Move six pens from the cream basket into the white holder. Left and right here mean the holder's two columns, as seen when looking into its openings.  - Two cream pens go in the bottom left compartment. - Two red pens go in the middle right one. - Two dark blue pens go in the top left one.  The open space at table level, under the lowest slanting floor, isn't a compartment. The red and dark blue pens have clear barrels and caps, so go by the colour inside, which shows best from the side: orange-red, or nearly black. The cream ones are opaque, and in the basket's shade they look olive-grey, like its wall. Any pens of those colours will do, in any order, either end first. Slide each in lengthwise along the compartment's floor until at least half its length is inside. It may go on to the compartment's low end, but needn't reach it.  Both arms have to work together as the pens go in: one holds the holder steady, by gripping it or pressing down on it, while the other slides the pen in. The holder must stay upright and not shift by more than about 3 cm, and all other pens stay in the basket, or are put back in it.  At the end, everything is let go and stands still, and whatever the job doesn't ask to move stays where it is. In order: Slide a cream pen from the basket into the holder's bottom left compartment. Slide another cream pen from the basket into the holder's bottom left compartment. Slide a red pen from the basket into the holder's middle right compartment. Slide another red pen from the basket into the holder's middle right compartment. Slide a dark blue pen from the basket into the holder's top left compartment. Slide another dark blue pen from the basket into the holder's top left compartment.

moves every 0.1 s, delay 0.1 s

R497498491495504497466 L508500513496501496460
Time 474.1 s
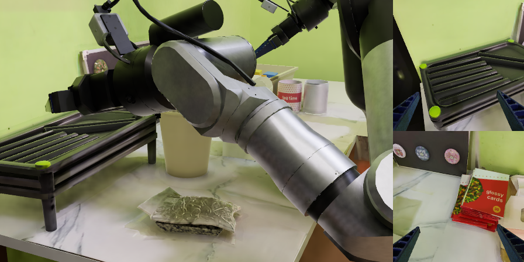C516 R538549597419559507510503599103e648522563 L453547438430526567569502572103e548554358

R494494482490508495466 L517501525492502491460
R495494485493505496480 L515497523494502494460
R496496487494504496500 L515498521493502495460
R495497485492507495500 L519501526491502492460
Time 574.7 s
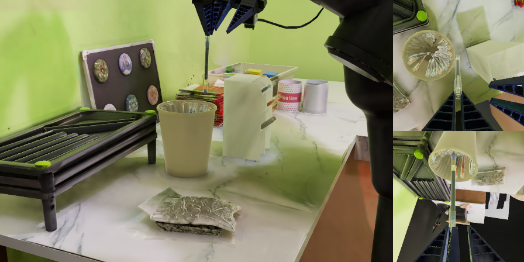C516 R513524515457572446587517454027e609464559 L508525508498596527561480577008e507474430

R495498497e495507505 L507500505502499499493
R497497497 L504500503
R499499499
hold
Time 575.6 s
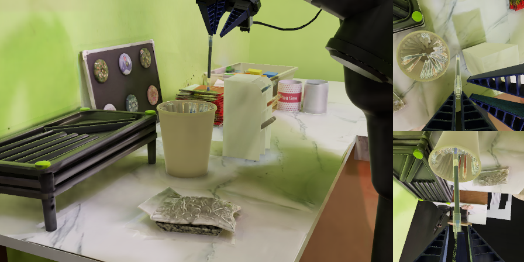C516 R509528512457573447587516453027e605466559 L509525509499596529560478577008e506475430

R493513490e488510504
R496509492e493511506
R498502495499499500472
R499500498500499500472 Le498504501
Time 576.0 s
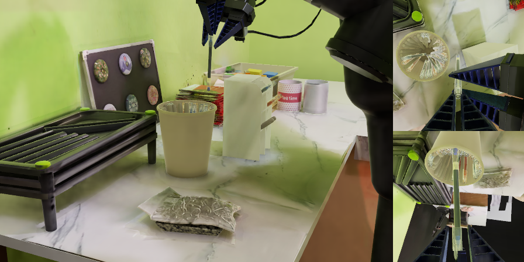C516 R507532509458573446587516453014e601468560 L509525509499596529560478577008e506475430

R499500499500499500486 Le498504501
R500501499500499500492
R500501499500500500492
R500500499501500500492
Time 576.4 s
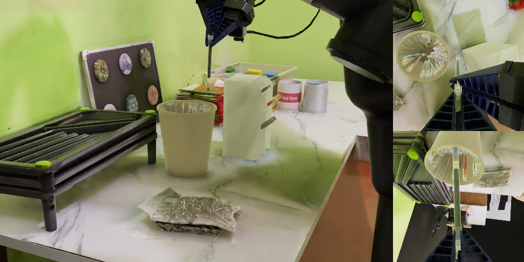C516 R506532509458573446587516453008e601468560 L509525509499596529560478577008e506476430

L500500500500500500514
L500499500500500500507
hold
hold
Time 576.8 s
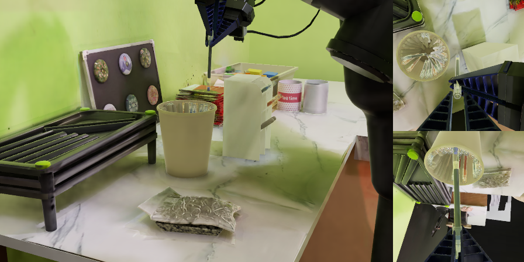C516 R506532509458573446587516453008e601468560 L510525509499596529560478577015e506476430

hold
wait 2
R500502500 L500491497
R500504501 L500481494
R515499500501497506492 L501481496
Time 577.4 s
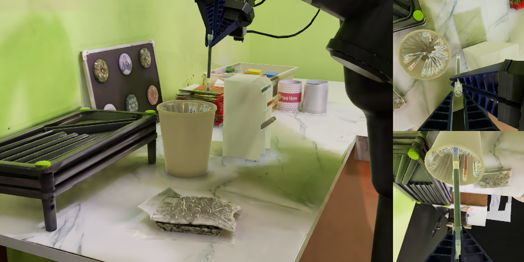C516 R506532509458573446587516454008e603468561 L509522507499596528560478577015e506475430

R529494500502494511492 L500488498
R523493500501495508492 L500495499
R524493500502495508492 L505504507502500499500
R531491502504494512492 L510512514504499498500
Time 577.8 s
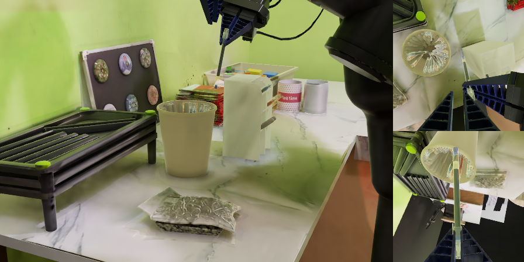C516 R516530509453569445587530461008e615472564 L510520508499595530559477577015e507474430

R528491501502495511492 L510513514504500498500
R528495502502495510492 L512516517505500498500
R531496504503495511492 L514520522506499498500e493520507
R531495504503495510492 L516522521505499497500e494522509
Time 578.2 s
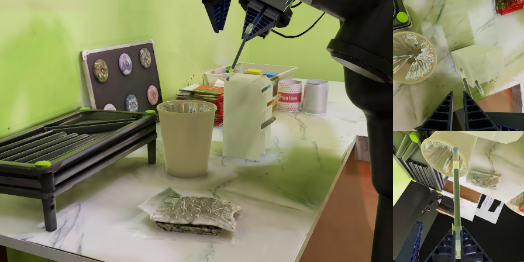C516 R529527511445563444584546470008e631479565 L514527516500593537557470576015e505478431

R532497504503494510492 L517521522506500496500
R533499505503494512492 L516521524506499497500
R532500505503495511492 L516521522505499497500
R533504505502495510492 L515522520506500497500
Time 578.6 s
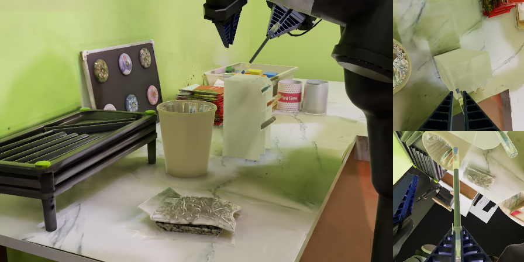C516 R542527513441556442577560479008e648491562 L521535526505589545554460574015e504486435

R534507505502494510492 L515523520506499497500
R532508505502495509492 L515522518505499497500
R521505504501497506492 L510514512503500498500
R517506502501498504492 L507514507
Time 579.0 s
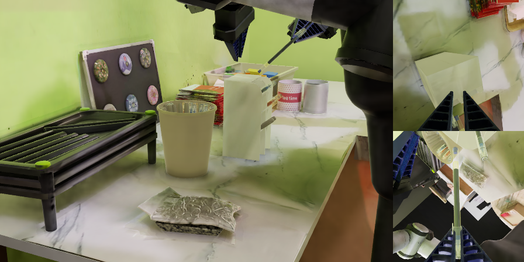C516 R554529515438550440570571487008e661503556 L526542533507585551551453571015e503491437

R517508502501498504492 L506515505
R516508502500498504492 L507515504e499513504
R513507502500498503492 L505512503e499511503
R510505502500499502492 L506509502
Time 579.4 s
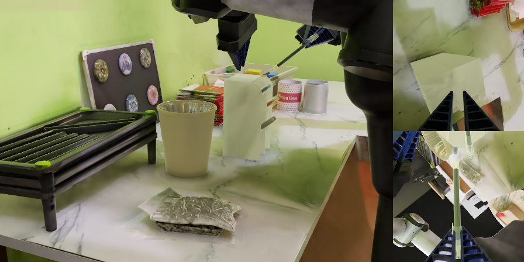C516 R560532515438547438566575491008e666509551 L528548535507585551551453572015e503495439

R508504502500499502492 L503507502501500500500
R507504502 L504507502
R507503502500500501492 L503507502
R507503501501499502492 L503506502
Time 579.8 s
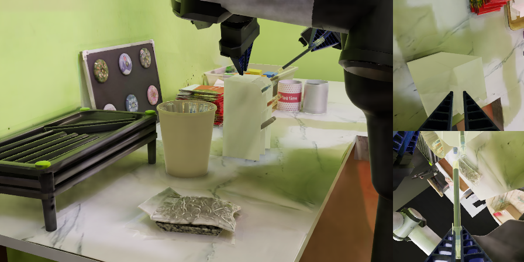C516 R563533516437546437564576492008e668512548 L529550536507585552551452571015e503496439

R506503501 L503506501
R505502501 L502505501
R503502501 L502504500
L501503499
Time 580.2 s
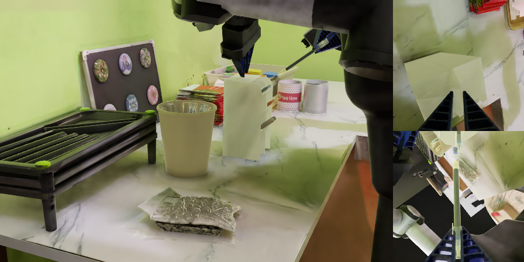C516 R565534516437546437563577493008e669513547 L530551537507585553551451571015e503497440

L501503499
L501503499
L501503499
L501503499
L501503499
L501503499
R491507504499500501492 L501503499
R482515507 L501504499
R478519509 L501504499
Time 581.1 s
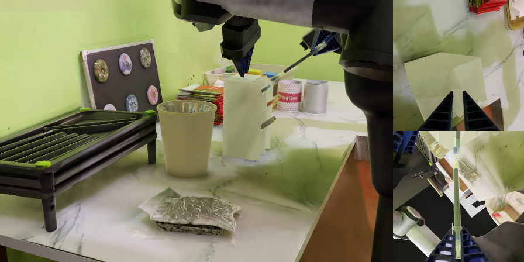C516 R561537518437545437562578492008e667513549 L530551537507585553551451571015e503497440

R477520509 L501503499
R477522509 L501503499
R478523509 L501503499
R478522509 L501503499
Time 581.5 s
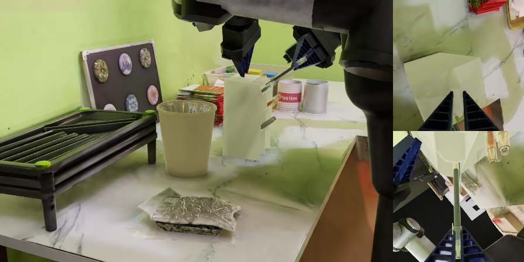C516 R552546521437545437562578493008e659511557 L530551537507584553551451571015e503497440

R478522509 L501503498
R483516507 L501503498
R489510505 L501503499
R493506502 L501503499
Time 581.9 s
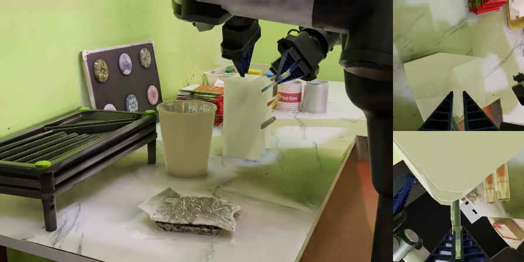C516 R545553524437545437562578492008e652510562 L530551537507584553551451571015e503497440

R496503501 L501503499
R498501501500499499514 L501503498
R499500500500499499510 L501503498
R500500500500500500507 L501503499
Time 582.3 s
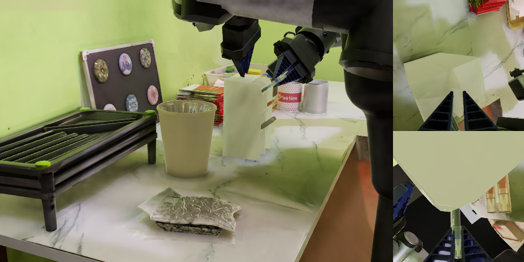C516 R544554525437545436563577493018e651510563 L530551537507584553551451571015e503497440

L501503499
L501503499
L501503498
R504496504 L501503498
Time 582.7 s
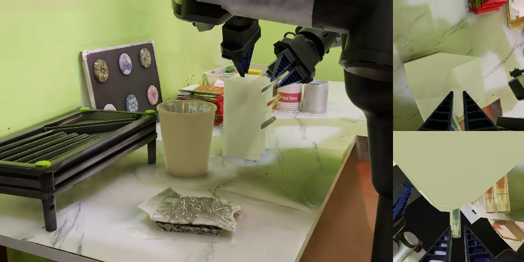C516 R544554525437545436563577492018e651510563 L530551537507584553551451571015e503497440

R509493509 L501503499
R512489512500500500522 L500499498
R512486513500500500522 L500494497
R511477514500500500512 L495475489500500500526
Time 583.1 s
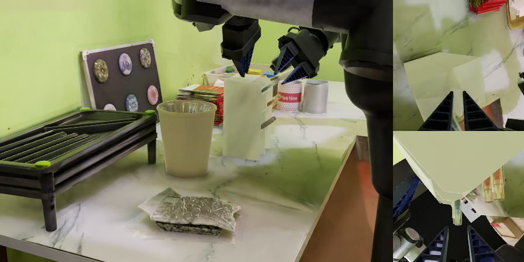C516 R549550528438545436563578493038e654509561 L530551536507585552551452571015e503495439

R511469513 L490457483501500500526
R511466513 L487450480501500500514
R511466512 L487453477
R506480508 L491472487
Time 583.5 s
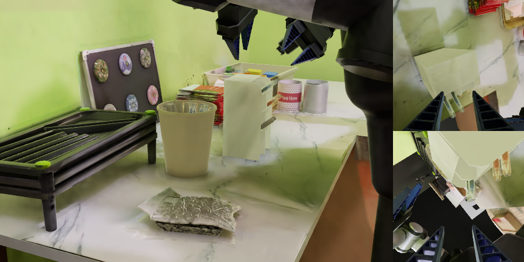C516 R553536533438545436563577493039e656508560 L525534527508585552551452572040e502490434

R501494504 L497490498
hold
hold
hold
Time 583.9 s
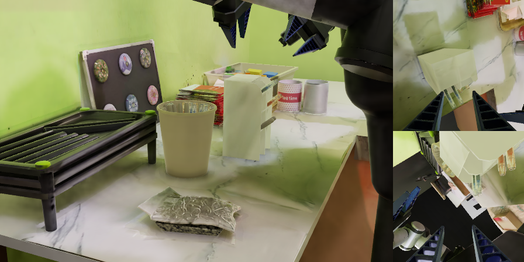C516 R553535534438545436563578493039e657507559 L525531527508585552551452571040e502487432

hold
hold
hold
hold
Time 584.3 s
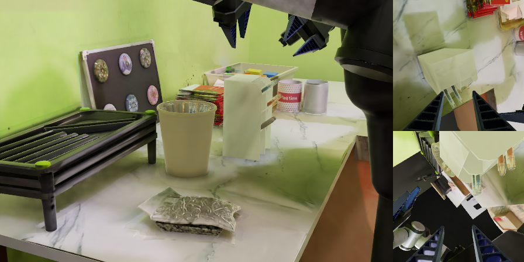C516 R554535534438545436563578493039e657507559 L525531527508585552551452571040e502487432

hold
hold
hold
hold
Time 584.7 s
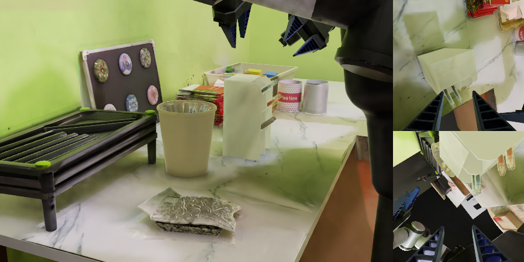C516 R554535534438545436563578493039e657507559 L525531527508585552551452571040e502487432

hold
hold
hold
hold
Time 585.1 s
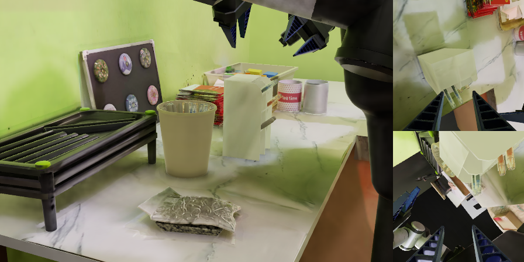C516 R554535534438545436563578493039e657507559 L525531527508585552551452571040e502487432

done
